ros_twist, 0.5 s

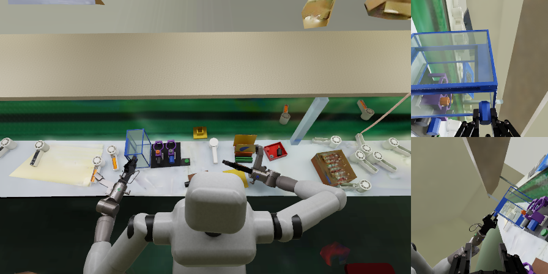R 351 -84 176, 22 93 29, 55 13 -83, 42. L 380 383 167, 95 -32 1, 0 2 100, 17. Camera -139 25 1234, 52 -1 -85, -1 -100 0

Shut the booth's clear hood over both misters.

right_twist: {linear: {x: 0.000, y: 0.000, z: 0.000}, angular: {x: 0.00, y: 0.00, z: 0.00}}
right_gripper: {position: 0.042}
left_twist: {linear: {x: 0.004, y: -0.046, z: 0.010}, angular: {x: 0.28, y: 0.02, z: 0.00}}
left_gripper: {position: 0.011}
